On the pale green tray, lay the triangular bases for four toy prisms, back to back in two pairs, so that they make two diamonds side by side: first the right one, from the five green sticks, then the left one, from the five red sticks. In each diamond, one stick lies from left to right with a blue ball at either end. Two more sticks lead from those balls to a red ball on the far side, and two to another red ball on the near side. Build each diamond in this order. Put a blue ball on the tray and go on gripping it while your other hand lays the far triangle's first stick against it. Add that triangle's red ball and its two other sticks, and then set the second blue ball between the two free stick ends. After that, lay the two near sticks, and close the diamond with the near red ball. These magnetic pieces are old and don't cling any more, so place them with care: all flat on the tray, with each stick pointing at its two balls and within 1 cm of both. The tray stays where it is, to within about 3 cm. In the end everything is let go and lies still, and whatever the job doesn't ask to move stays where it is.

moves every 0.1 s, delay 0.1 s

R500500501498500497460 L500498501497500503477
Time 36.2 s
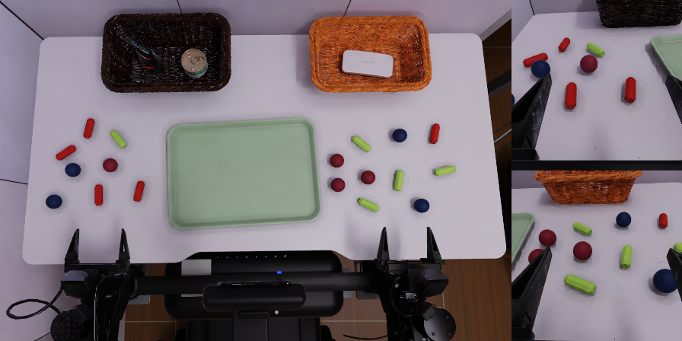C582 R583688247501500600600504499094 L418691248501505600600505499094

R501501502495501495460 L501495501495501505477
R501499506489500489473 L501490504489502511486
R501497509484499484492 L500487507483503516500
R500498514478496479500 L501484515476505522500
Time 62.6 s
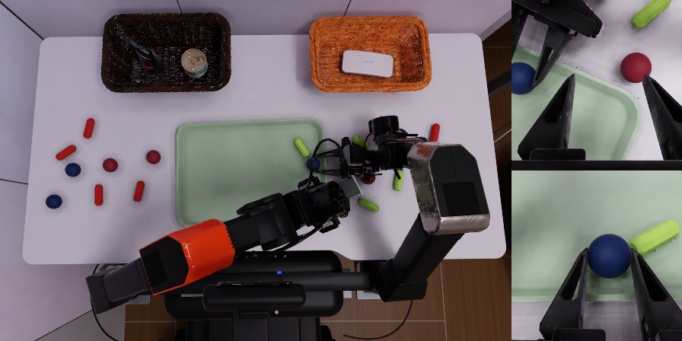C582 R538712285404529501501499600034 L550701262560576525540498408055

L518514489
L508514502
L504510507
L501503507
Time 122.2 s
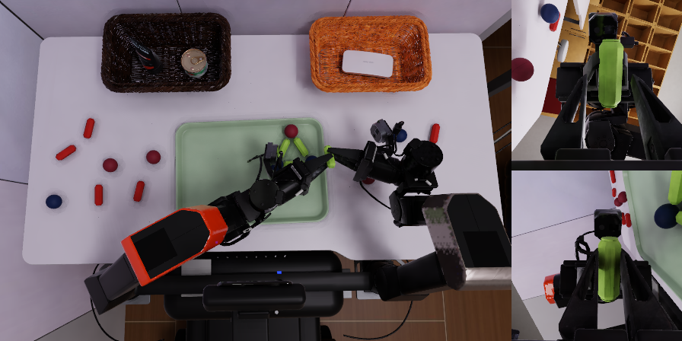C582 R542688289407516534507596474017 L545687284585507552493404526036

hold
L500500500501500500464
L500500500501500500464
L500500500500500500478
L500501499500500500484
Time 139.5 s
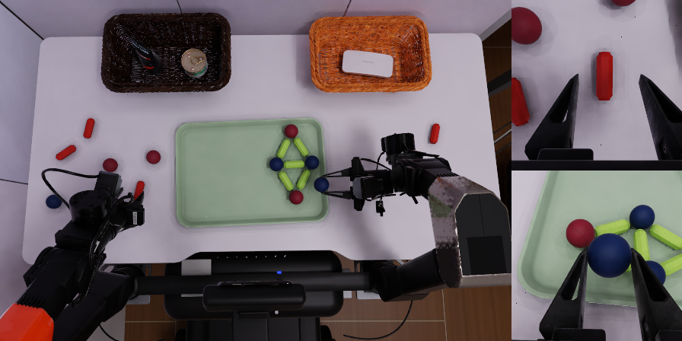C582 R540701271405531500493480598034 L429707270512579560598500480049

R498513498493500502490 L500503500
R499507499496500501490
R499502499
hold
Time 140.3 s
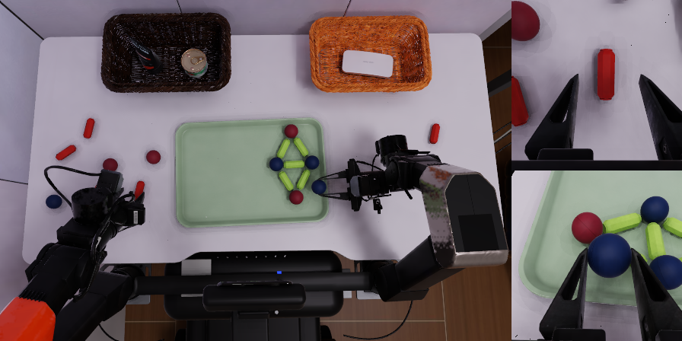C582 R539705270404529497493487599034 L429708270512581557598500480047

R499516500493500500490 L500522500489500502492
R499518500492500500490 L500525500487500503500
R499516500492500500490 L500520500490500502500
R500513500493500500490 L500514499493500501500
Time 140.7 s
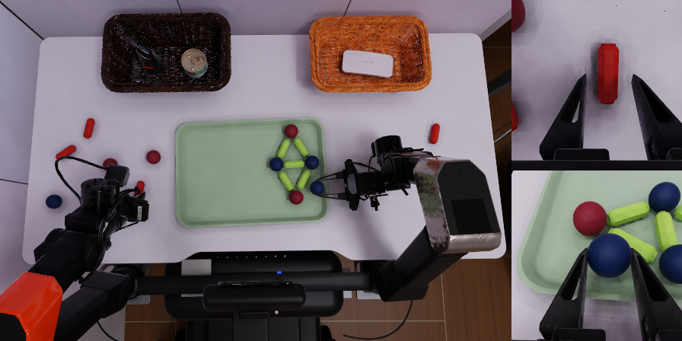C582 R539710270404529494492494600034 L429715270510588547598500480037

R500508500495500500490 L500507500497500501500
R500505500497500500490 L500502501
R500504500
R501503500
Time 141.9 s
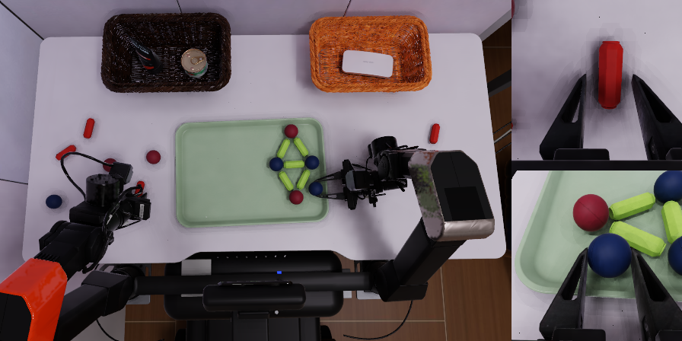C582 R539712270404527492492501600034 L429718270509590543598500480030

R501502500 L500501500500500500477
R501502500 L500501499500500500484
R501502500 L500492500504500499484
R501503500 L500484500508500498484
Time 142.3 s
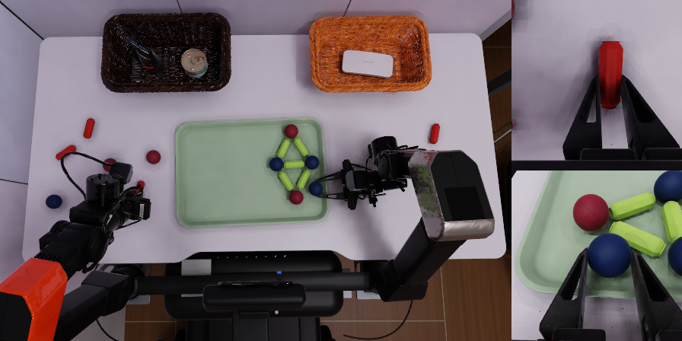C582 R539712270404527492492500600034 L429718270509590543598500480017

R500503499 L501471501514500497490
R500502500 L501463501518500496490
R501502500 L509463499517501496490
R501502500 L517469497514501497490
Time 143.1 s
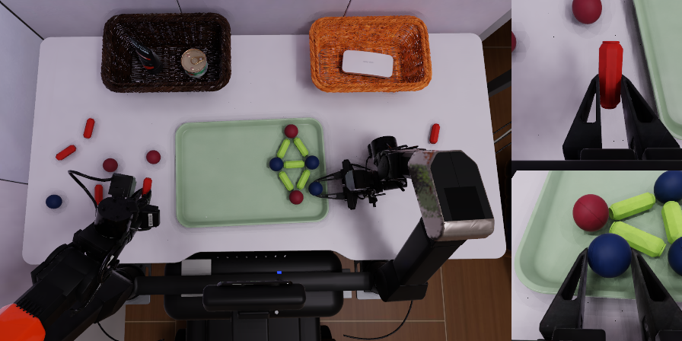C582 R539712270404527492492501600034 L442700269514576564598499481017

R501502500 L575497489495509501490
R501502500 L574499489495509502490
R501502500 L573502489494508502490
R501502500 L573503490494507502490
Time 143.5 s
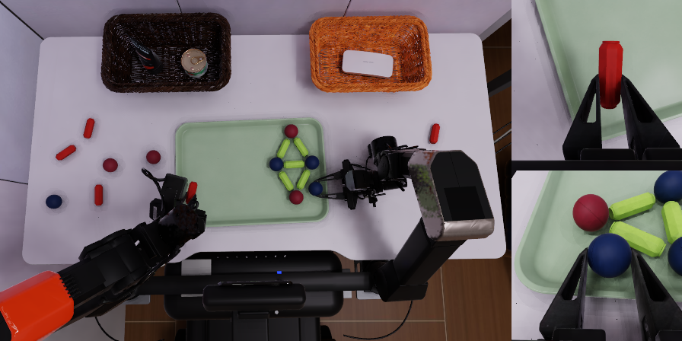C582 R539712270404527492492501600034 L469697266520579558596496473017

R501502500 L572505490495506502490
R501502500 L572506490495506501490
R501502500 L572509489495506501490
R501502500 L572510490495505501490
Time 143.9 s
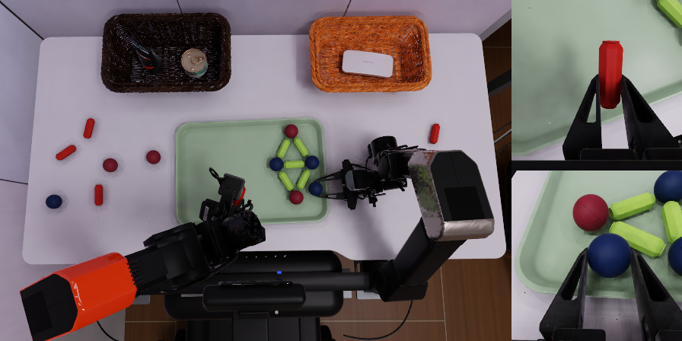C582 R539712270404527492492500600034 L496697263524582552594494467017

R501502500 L571512489495505502490
R501502500 L571513490495505502490
R501502500 L561515491496504501490
R501502500 L551516492497504501490
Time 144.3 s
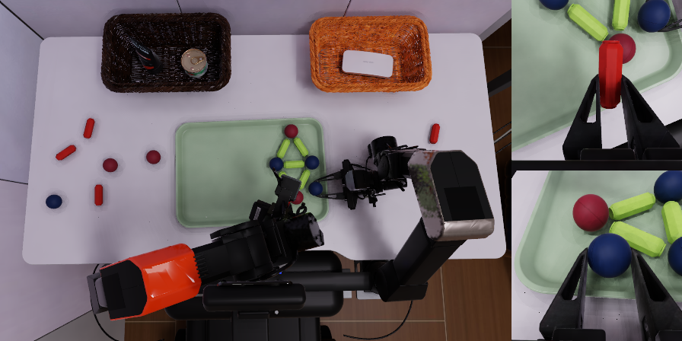C582 R539712270404527492492500600034 L522698261527585546592491462017

R501502500 L532520494497503503490
R501502500 L522522495497502504490
R501502500 L509521497498500505490
R501502500 L504517498499500503490
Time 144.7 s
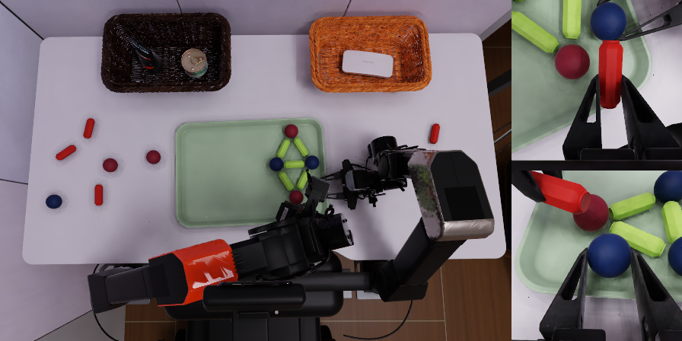C582 R539712270404527492492500600034 L534704259525587542591493459017

R501502500 L501510498
R501502500 L500503498
R501502500
R501502500
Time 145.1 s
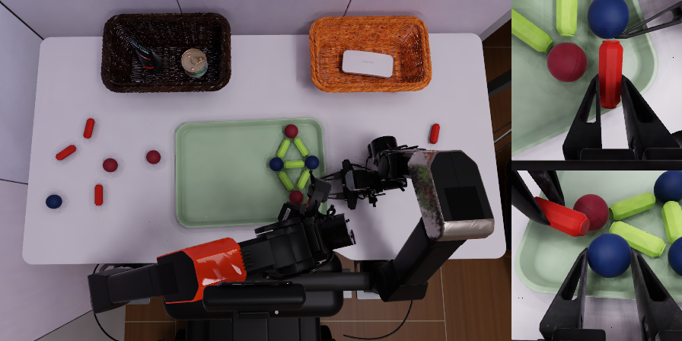C582 R539712270404527492492500600034 L534708259523588541591495459017

R501502500
R501502500
R501502500
R501502500
R501502500
R501502500
R501502500 L500504500500500501490
R501502500 L500509501500500502490
R501502500 L500516501499500503490
R501502500 L500521501499500504490
R501502500 L499520501499500505490
R501502500 L498517501499500504490
R501502500 L499515501499500503490
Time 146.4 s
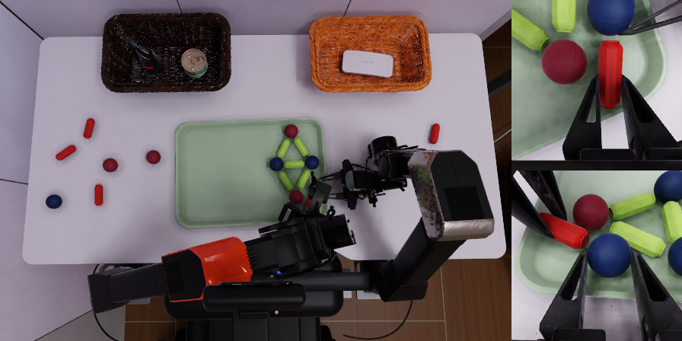C582 R539712270404527492492500600034 L534713258520589541591498459018

R501502500 L499509501
R501502500 L500504501
R501502500 L500503501
R501502500 L499503502
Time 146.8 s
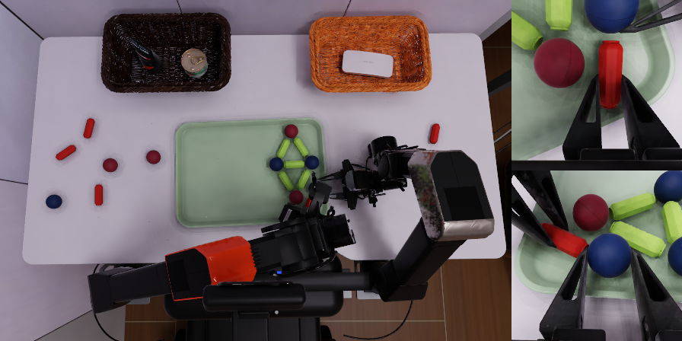C582 R539712270404527492492500600034 L534715258519590540591499459018

R501502500 L499502502
R501502500 L499502502
R501502500 L499502501
R501502500
R501502500
R501502500 L500500501500500500514
R501502500 L500500501500500500510
R501502500 L500492500500500498508
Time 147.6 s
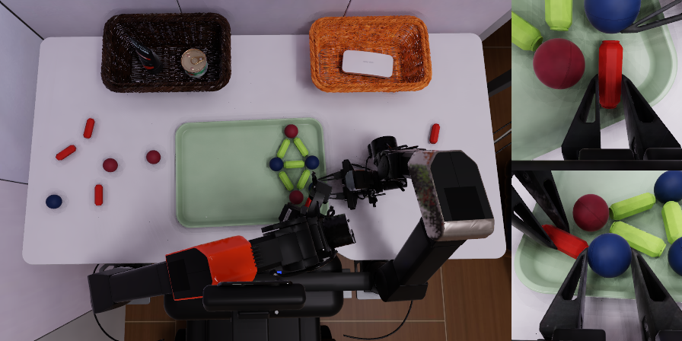C582 R539712270404527492492500600034 L534716258518590540591500459023

R501502500 L500485499501500497500
R500501500 L500472499501500495500
R500500500 L501461498502500492500
R499501500 L501460498502500492500
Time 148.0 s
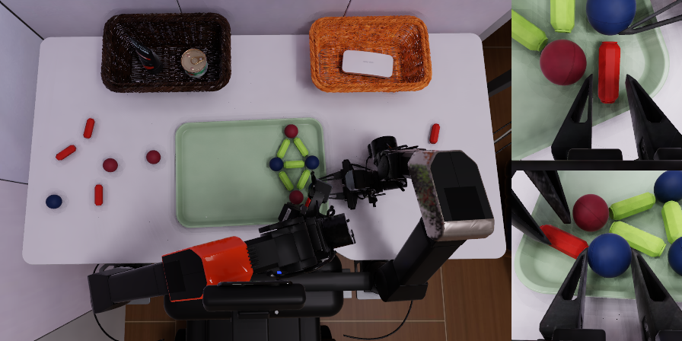C582 R539712270404527492492501600034 L534711259521589541591497459027

R498501500 L501463498502501493500
R498502499501500500490 L501477498501501495500
R499502499 L500488497501501497500
L500495497
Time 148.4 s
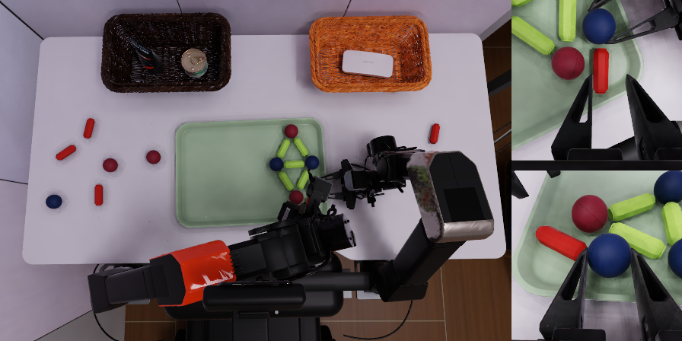C582 R538712270404527493492500600034 L534700259528586542591491459027

L500498497
L500498497
L500498497
L501497498
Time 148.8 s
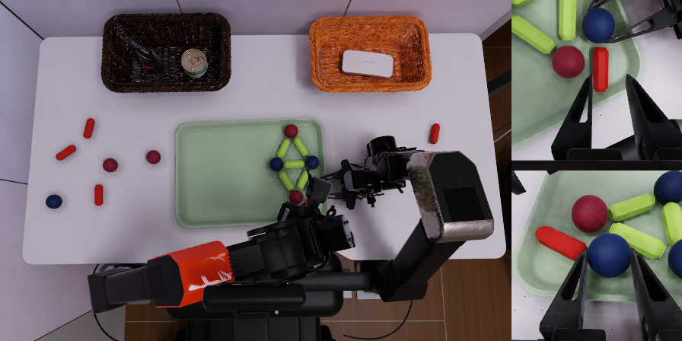C582 R538712270404527493492500600034 L534700259529586542590491458027

L501498499
hold
hold
hold
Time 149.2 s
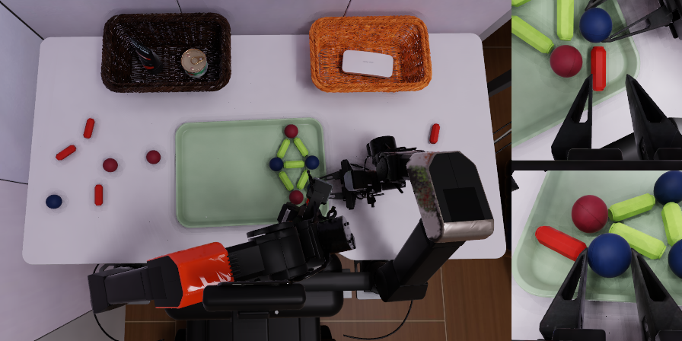C582 R538712270404527493492500600034 L535700258529586543590490458027

R500501499499500500514 L500500500500499500519
R500501499499500500507 L500500500500499500519
R500493499503500500505 L500500500500500500512
R499481501507500502500
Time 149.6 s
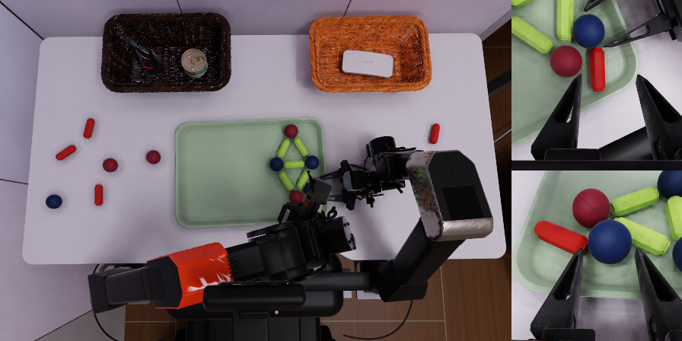C582 R538714270405529492492501600042 L535699258529585543590490458045

R499469501513500502500
R499461502517500502500
R501462504515502498500
R504468506511504494500
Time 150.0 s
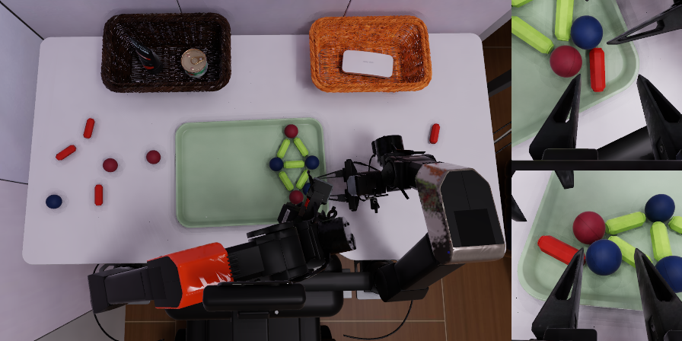C582 R538705270405530496492488599041 L535699258529585543590490458046

R509478512505510488500
R513485516499515484500
R520487522497523482500 L500500502500504500500
R525487527495529482500 L501500504501508501500
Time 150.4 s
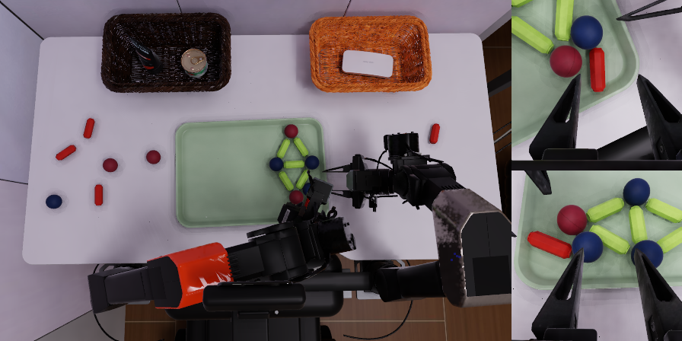C582 R543701275414550511507490599041 L535699258530586543590490457046

R530486529495534484500 L503499510503517500500
R532487529495537487500 L506497516504524500500
R536488529496541490500 L505499523505532500500
R539490529496542492500 L507500526506538499500
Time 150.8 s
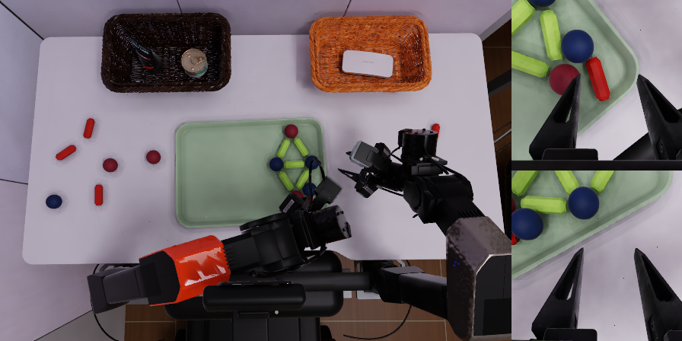C582 R556700286443572541554495584041 L537700261540585535572495431046

R541491528497544495500 L504503527506533500500
R543493527498545497500 L503504524505527500500
R544496525500546499500 L504510516502519501500
R545497525502547500500 L502516512500511502500
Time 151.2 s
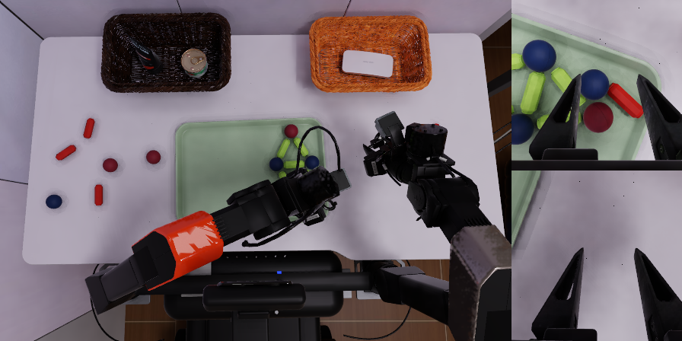C582 R573699298485578561594493532041 L540700268553582519533501406046

R545501522504547501500 L500517507499505503500
R545503520505547501500 L499515504499501503500
R544505517508546500500 L500508502
R542506516511545499500 L500504502
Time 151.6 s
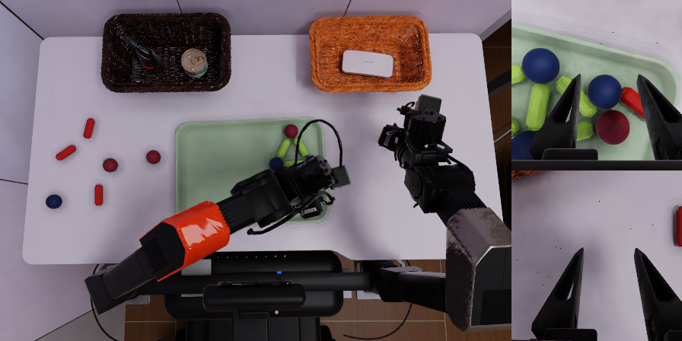C582 R593699306530574561592494462041 L540705270552584515526501403046

R539508511513543499500 L500501501
R537509508515541498500
R530510505514533496500
R523511503512526496500
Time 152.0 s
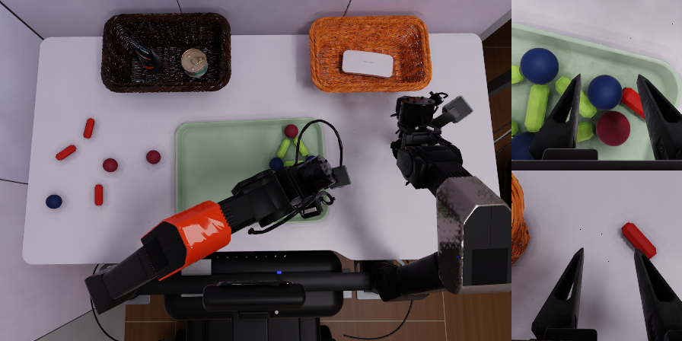C582 R609700310566561545552506415041 L540706270552584515526501403046

R513516502506516498500
R507519503500508499500
R503517502498503500500
R501514502497501501500
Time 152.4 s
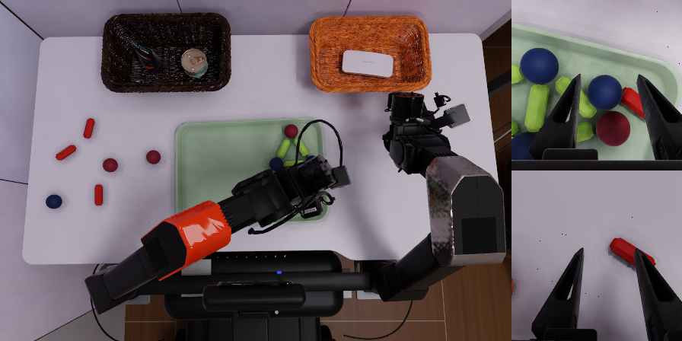C582 R615706310577555534533510406041 L540706270552584515526501403046

R500507502
R500502502
hold
hold
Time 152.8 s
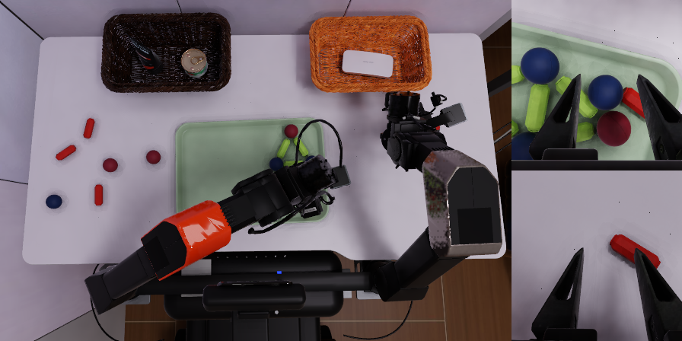C582 R615708310577555532533509406041 L540706271552584515526501403046

hold
hold
hold
hold
hold
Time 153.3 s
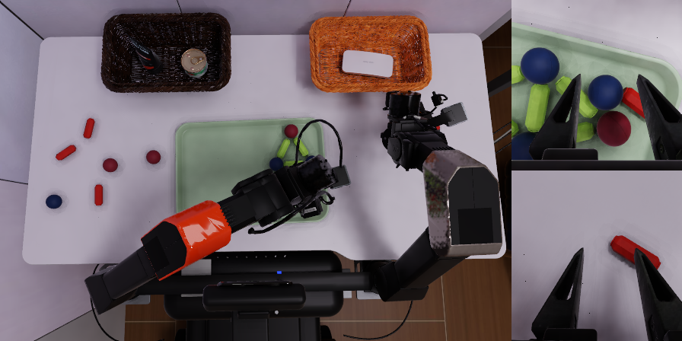C582 R615708311577556532533509406041 L540706271552584515526501403046

L500494500500500499500
L500488500501500498500
L500483501502499497500
L500480500503498496500
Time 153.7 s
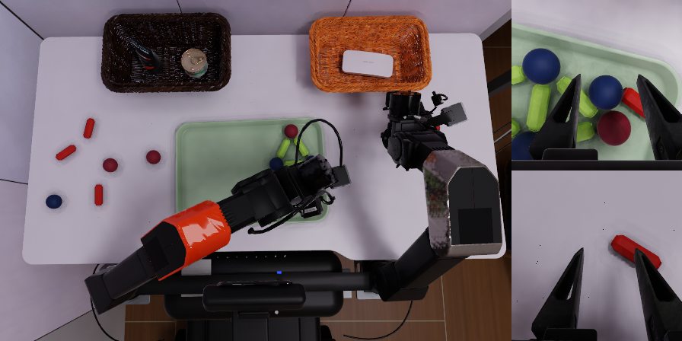C582 R615708311577556532533509406041 L540705271552584515526501403046

L499486499505492498500
L498494498507487500500
L498504493511479503500
L498508491514471505500
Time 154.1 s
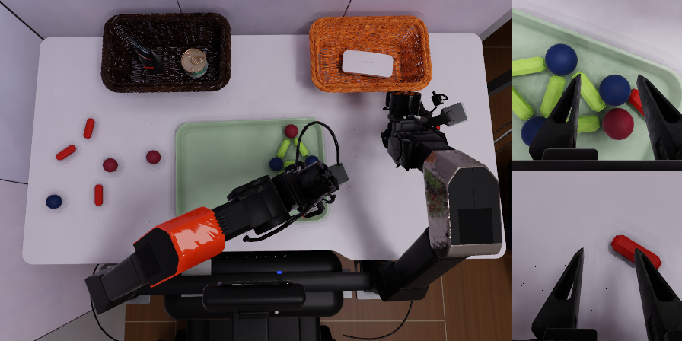C582 R615708311577556532533509406041 L538701273548581532542510410046

L499510487514471505500
L501512487513473505500
L501515490509481505500
L503516492506488504500
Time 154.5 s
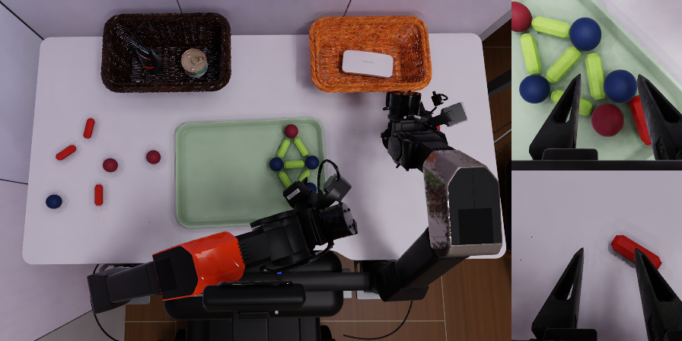C582 R615708311577556532533509406041 L536703271524574562574528439046

L502513495503494502500
L502510496
L501505497
L501501498
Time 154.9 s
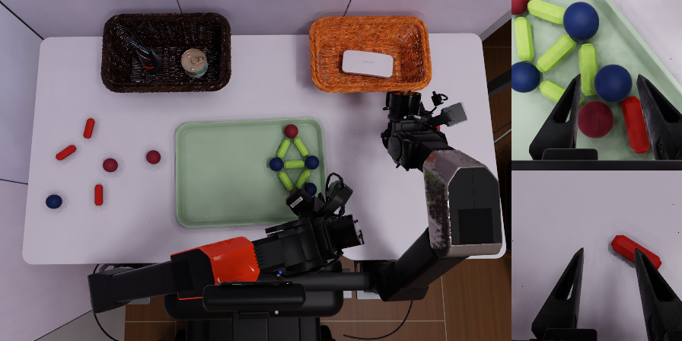C582 R615708311577556532533509406041 L537708270516573567577533446046

L501499498
L501498498
L501499498
L501499498
L501499498
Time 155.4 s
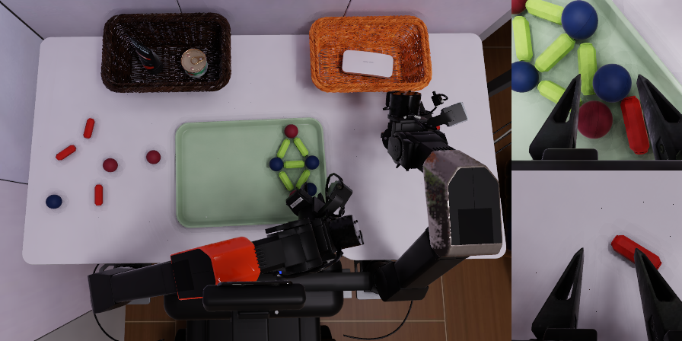C582 R615708311577556532533509406041 L537708270516573567577533446046

hold
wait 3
L499503501500500501500
L498507502500500502500
L497512503500500504500
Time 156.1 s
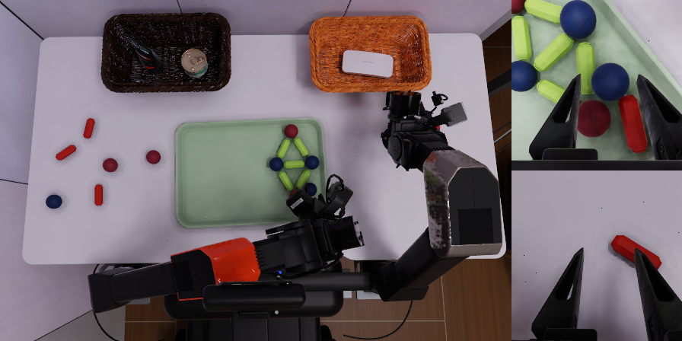C582 R615708311577556532533509406041 L537708270516573567577533446046

L497515505500499504500
L497514504500499504500
L498511503
L498506503
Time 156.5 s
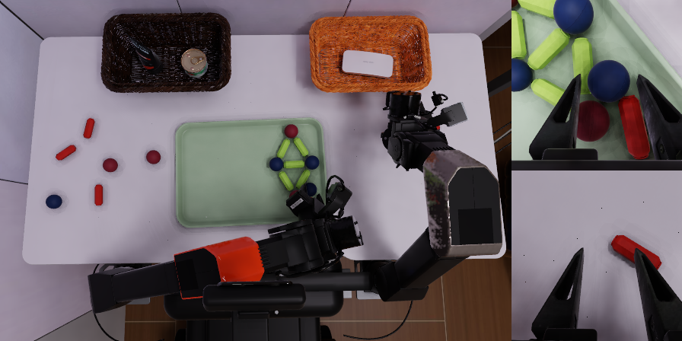C582 R615708311577556532533509406041 L536712270514573567576536446046

L499503503
L498502503
L498503503
L498502503
L499502502
hold
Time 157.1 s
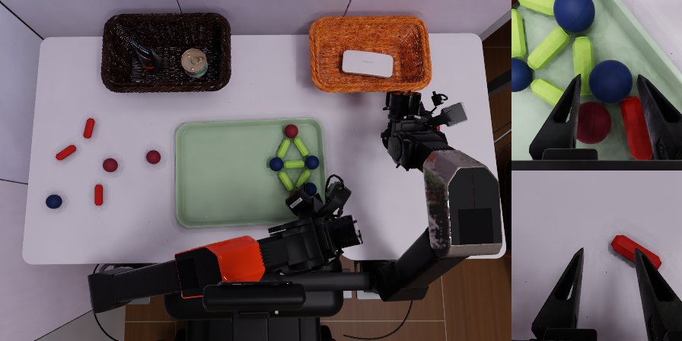C582 R615708311577556532533509406041 L536713271513573567576536446046

hold
hold
hold
hold
R500500500500500500464 L500500500499500500460
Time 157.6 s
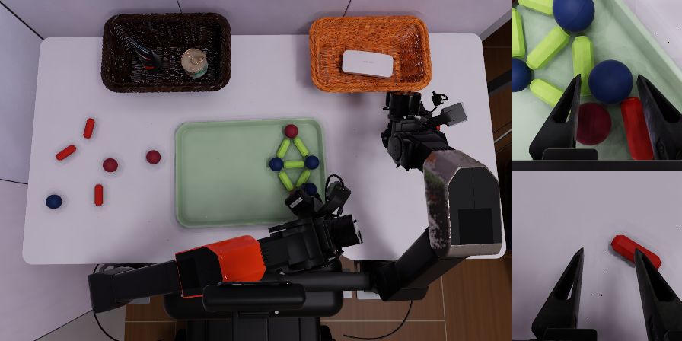C582 R615708311577556532533509406041 L536713271513573567576536446046

R500500500500500500464 L500500500499500500460
R499507499498500499478 L500500501500500500466
R499513499497500499500 L500501500500500500467
R499520498494500499500 L501493499500501498467
